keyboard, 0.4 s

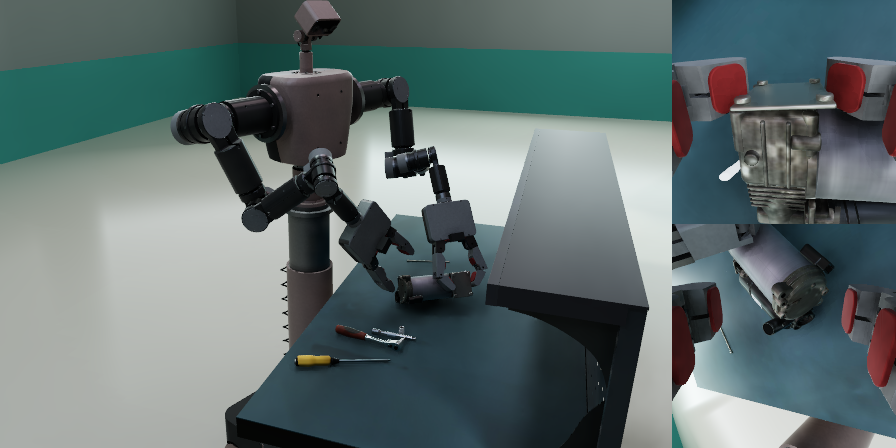R 181 726 1604, 49 74 46, -50 67 -54, 106. L 377 794 1614, 19 84 -50, -97 8 -23, 35. Base. Camera 883, 0 34 94, 100 0 0

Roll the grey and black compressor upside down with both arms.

L> a15 r5 s15 k3 e8 x33
